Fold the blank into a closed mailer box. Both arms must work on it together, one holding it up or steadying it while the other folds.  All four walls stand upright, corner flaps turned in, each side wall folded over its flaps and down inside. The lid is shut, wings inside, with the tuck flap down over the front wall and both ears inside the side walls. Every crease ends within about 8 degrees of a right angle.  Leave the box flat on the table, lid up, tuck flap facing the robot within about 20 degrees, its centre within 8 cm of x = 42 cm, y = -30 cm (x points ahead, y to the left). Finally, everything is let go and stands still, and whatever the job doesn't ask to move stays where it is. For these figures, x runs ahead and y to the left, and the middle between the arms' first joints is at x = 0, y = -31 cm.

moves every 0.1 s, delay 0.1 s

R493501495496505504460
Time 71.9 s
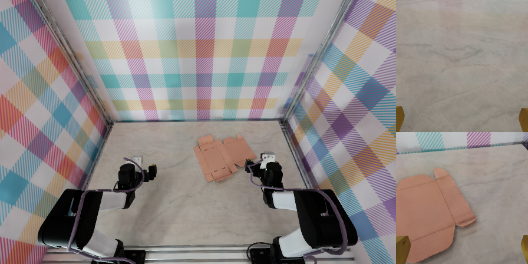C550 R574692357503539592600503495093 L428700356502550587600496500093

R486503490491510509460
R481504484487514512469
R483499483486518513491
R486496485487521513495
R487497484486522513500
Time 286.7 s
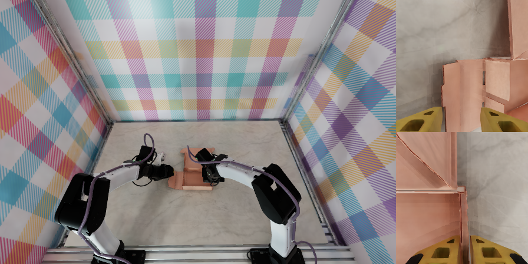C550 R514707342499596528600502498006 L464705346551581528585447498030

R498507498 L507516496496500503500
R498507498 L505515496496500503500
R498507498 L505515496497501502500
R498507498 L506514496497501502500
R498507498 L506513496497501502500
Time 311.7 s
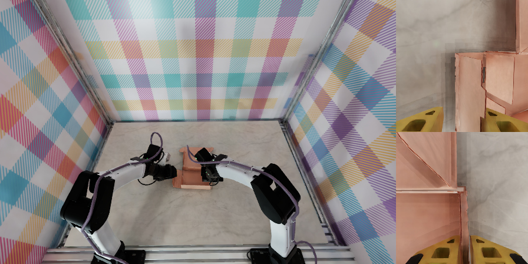C550 R513707343497595530600504497006 L466707345542588524590457500028

R504506495497500498495 L500500500500500500489
R504506495497500499494
R504506495497500499494
R504506495497500499495
R504506495497500499495
R504506495497500499495
R504506495497500499495 L500500500
R504506495497500499495 L499501499499498500499
R504506495497500499495 L499498498498498501499
R504506495497500499494 L499495497498497503499
R504506495497500499495 L500491497498497505499
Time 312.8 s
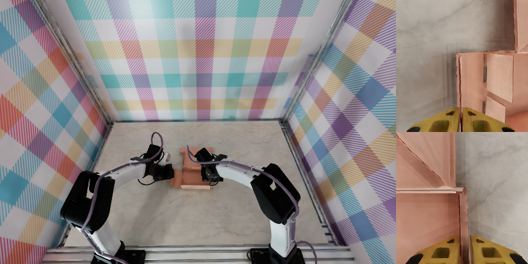C550 R513707343497595530600504497006 L465707345540588525591459498001

R504506495497500499495 L501488496498497507499
R504506495497500499495 L502486496498496508499
R504506495497500499495 L502486496498496508499
R504506495497500498495 L502486496498496510499
R504506495497500498495 L502487496498496513499
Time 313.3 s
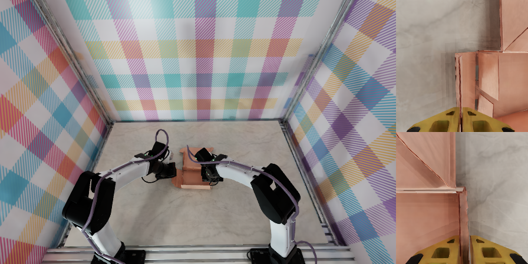C550 R513707343497595530600504497006 L468703345533591524594466498001

R504506495497500498495 L503489496499496515499
R504506495497500498494 L501494496499496515499
R504506495497500499495 L497500497499496514499
R504506495497500499495 L494503498499496511499
R504506495497500499495 L494504499499497509499
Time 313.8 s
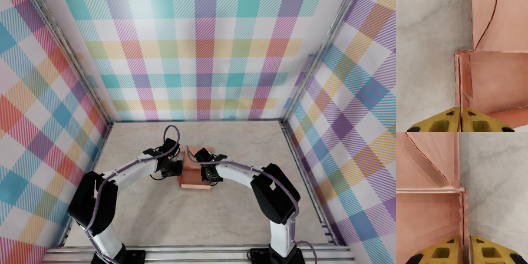C550 R513707343497595530600504497006 L475698345524594525597476497001

R504506495497500499495 L496503500499497507499
R504506495497500499495 L498502501500497506499
R504506495497500499495 L499502501500497506499
R504506495497500499495 L498501501500498505499
R504506495497500499495 L496502501500498505499
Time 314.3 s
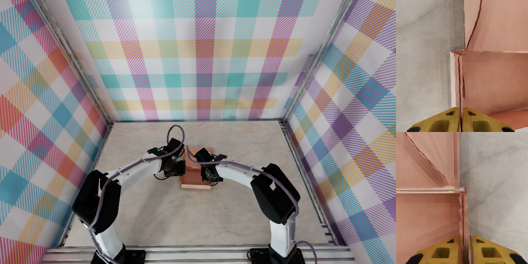C550 R513707343497595530600504497006 L477698345520595525598480497001

R504506495497500499495 L493502501500498504499
R504506495497500499495 L492503501500498504499
R504506495497500499495 L492503501500498504499
R504506495497500499495 L492503501500497504499
R504506495497500499495 L492503501500497504499
R504506495497500499495 L492503501500498504499
R504506495497500499495 L492503501500498504499
R504506495497500499495 L492502501500498504499
R504506495497500499495 L492503501500497504499
R504506495497500499495 L492503501500497504499
R504506495497500499495 L492502501500498504499
R504506495497500499495 L492503501500498504499
R504506495497500499495 L492503501500498504499
R504506495497500499495 L492502501500498504499
R504506495497500499495 L492502501500497504499
R504506495497500499495 L492502501500498504499
R504506495497500499495 L492502501500498504499
R504506495497500499495 L492502501500498504499
R504506495497500499495 L492502502500498504499
R504506495497500499495 L493502502500497504499
R504506495497500499495 L493502502500497504499
R504506495497500499495 L492503502500498504499
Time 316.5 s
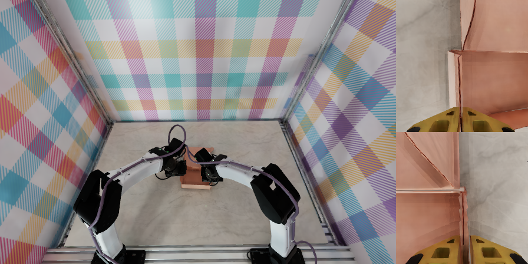C550 R513707343497595530600504497006 L477698345519595525598481497001

R504506495497500499495 L492503501500498504499
R504506495497500499495 L492503501500498503499
R504506495497500499495 L494502501500498503535
R504506495497500499495 L495502501500498502535
R504506495497500499495 L501498501500500496523
R504506495497500499495 L506495502500501491500
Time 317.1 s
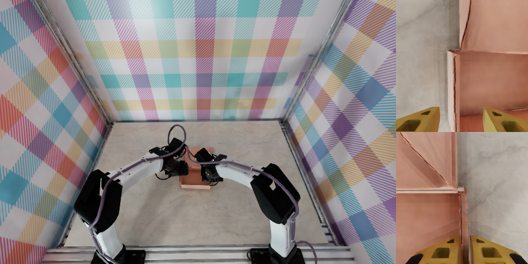C550 R513707343497595530600504497006 L478698345519595525598481500034

R504506495497500499495 L509492502501502488500
R504506495497500499495 L511489503502502486500
R504506495497500499495 L514491504503502487500
R504506495497500499495 L517493503504501489500
R504506495497500499495 L521494502504502490500
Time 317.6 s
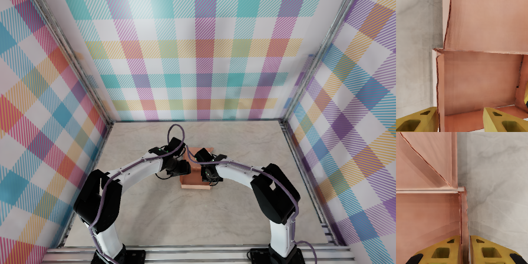C550 R513707343497595530600504497006 L481697345527593523596472501035

R504506495497500499495 L523496500503502491500
R504506495497500499495 L518498498502503494500
R504506495497500499495 L512500497502503496500
R504506495497500499495 L505501498501503498500
R504506495497500499495 L502503498501503499500
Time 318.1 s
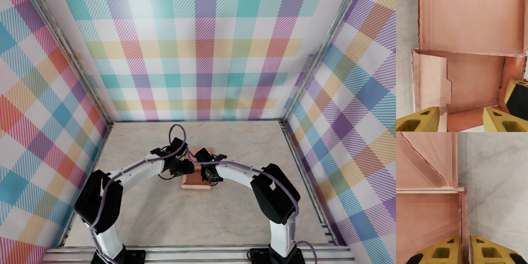C550 R513707343497595530600504497006 L486696345533591524594465504035

R504506495497500499495 L501494496500503499500
R504506495497500499495 L499485494499504500500
R504506495497500499495 L500474496500504500500
R504506495497500499495 L502464499502504499500
R504506495497500499495 L503469500503504498500
